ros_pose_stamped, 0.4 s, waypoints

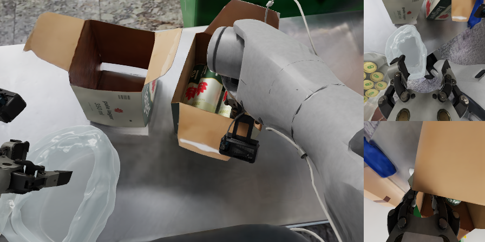R 439 -173 191, -8 -20 -98, 46 86 -21, 29. L 344 212 331, 23 -49 -84, -48 -81 34, 87. Camera 180 7 912, 35 -4 -94, -12 -99 0
right_pose: {position: {x: 0.4392, y: -0.1728, z: 0.1906}, orientation: {x: -0.241, y: -0.965, z: 0.108, w: 0.013}}
right_gripper: {position: 0.0288}
left_pose: {position: {x: 0.3437, y: 0.2117, z: 0.3307}, orientation: {x: 0.936, y: -0.214, z: 0.175, w: 0.219}}
left_gripper: {position: 0.0867}

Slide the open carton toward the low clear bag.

right_pose: {position: {x: 0.4547, y: -0.1676, z: 0.2052}, orientation: {x: -0.240, y: -0.965, z: 0.104, w: 0.020}}
right_gripper: {position: 0.0298}
left_pose: {position: {x: 0.3438, y: 0.2119, z: 0.3305}, orientation: {x: 0.935, y: -0.214, z: 0.176, w: 0.219}}
left_gripper: {position: 0.0856}
